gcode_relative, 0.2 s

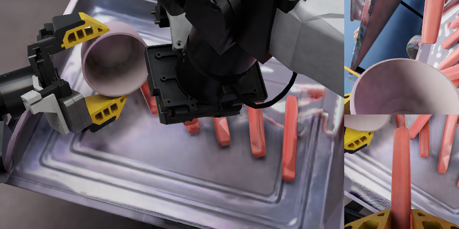R 254 19 401, 15 24 -96, 26 -94 -20, 16. L 348 120 347, 38 -93 -1, -50 -19 -84, 84. Camera -2 0 845, 48 7 -87, 3 -100 -6

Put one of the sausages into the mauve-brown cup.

T1 G91 G1 X-1.7 Y15.8 Z7.4 A1.2 B2.3 C-1.6 S13.5
T2 G91 G1 X0.0 Y0.0 Z0.0 A0.0 B0.0 C0.0 S73.2
